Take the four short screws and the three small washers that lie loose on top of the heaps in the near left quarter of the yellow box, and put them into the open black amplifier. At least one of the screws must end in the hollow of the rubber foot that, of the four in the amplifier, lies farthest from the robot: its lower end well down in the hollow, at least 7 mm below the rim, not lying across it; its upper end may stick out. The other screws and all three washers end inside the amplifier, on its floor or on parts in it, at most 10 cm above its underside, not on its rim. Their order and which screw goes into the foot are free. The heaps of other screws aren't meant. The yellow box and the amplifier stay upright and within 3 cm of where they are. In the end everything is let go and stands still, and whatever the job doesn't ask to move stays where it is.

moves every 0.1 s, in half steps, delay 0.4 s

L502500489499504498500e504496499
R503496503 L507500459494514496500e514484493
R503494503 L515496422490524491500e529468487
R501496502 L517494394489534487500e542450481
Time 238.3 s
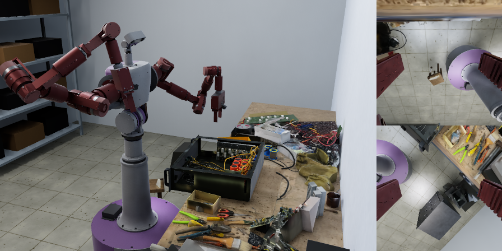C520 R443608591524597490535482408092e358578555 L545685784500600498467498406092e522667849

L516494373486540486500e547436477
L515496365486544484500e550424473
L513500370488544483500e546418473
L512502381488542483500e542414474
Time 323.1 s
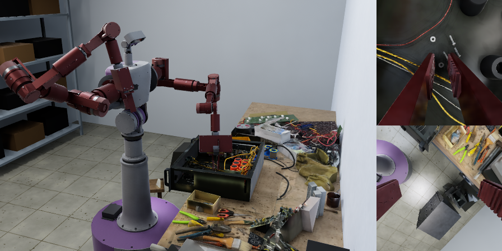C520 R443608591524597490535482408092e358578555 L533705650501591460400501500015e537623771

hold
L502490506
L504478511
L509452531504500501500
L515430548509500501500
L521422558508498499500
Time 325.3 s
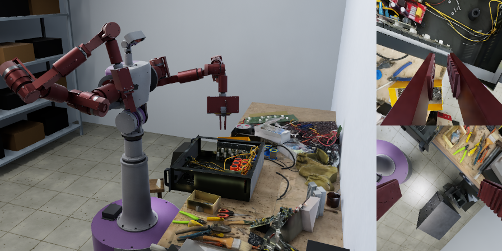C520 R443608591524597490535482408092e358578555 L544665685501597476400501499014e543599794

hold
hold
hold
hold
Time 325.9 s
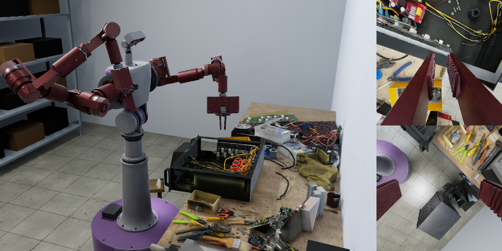C520 R443608591524597490535482408092e358578555 L544665685501597476400501500014e543599794

done
